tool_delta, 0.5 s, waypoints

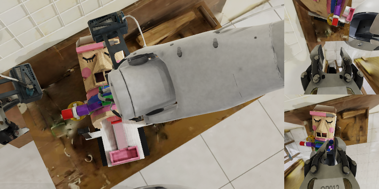R -37 761 259, -18 89 43, 94 2 35, 14. L -252 762 151, 32 93 16, 47 -1 -88, 54. Camera 1114, 0 97 26, 100 0 0

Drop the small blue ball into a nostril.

R515469504506504484486 L500500500500500500501
